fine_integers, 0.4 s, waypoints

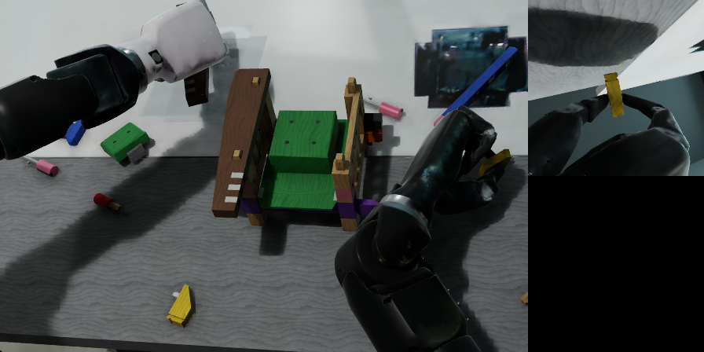R 507 -231 44, 35 -80 -49, 93 25 25, 12, tips 3 93 172, 5 130 183, -7 91 119, -28 92 121, -46 95 119. L 637 145 99, 56 34 -75, 50 -86 -2, 36, tips 14 100 165, 16 160 170, 22 103 108, 41 105 108, 58 110 105. Camera -27 -184 720, 58 25 -77, 16 -97 -19
50697,-23149,4364,14101,15857,-5258,1168,259,9286,17158,525,12991,18281,-735,9056,11913,-2751,9233,12148,-4588,9497,11928,63700,14504,9923,-26724,-7130,-9991,3643,1371,10017,16455,1602,16003,17035,2173,10276,10794,4125,10536,10843,5792,10992,10464

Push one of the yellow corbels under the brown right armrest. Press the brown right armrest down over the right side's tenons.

51061,-22839,4855,15267,17119,-3871,0,259,9285,17158,525,12988,18280,-735,9057,11908,-2752,9233,12148,-4588,9497,11928,60989,11157,14693,-26755,-7073,-10119,0,1372,10015,16455,1603,15962,17035,2173,10276,10793,4125,10536,10842,5792,10992,10464
